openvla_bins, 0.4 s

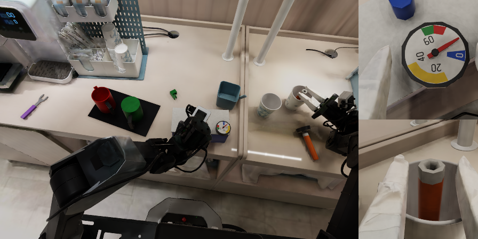R 473 -105 795, -66 -69 30, 75 -59 30, 32. L 67 24 702, 36 -32 87, 86 47 -18, 62. Camera 762, 0 -45 -89

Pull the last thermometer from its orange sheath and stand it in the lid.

128 127 125 129 128 128 88 128 123 112 128 128 127 162
